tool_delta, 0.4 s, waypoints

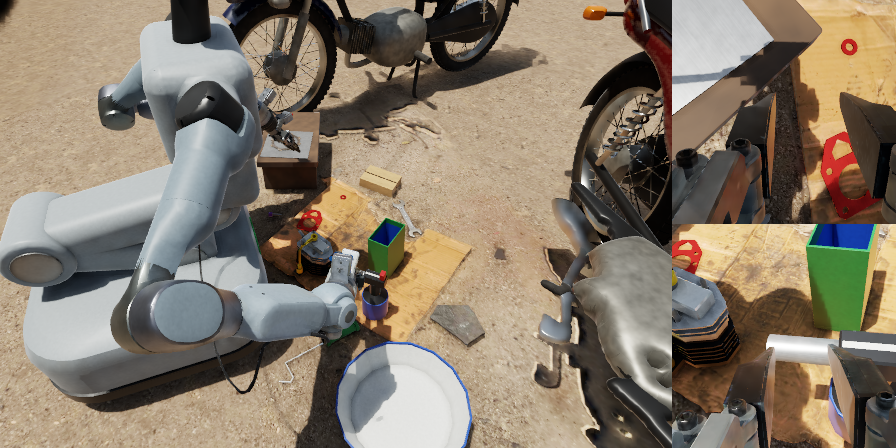R 41 861 688, 17 58 79, 97 2 -23, 29. L -151 859 1248, 48 84 26, 71 -21 -67, 32. Camera 1109, 0 71 71, 100 0 0

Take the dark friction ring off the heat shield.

R508443544540499469499 L540413488520481465499
